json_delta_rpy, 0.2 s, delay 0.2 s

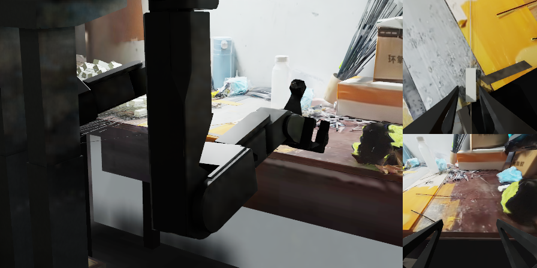R 448 -217 50, 93 2 -37, 2 -100 -1, 99. L 476 118 17, 43 -22 -88, -46 -89 0, 38. Camera -688 -714 384, 80 54 -26, 56 -83 1

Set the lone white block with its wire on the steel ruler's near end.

{"left": {"grip": 0.37}}
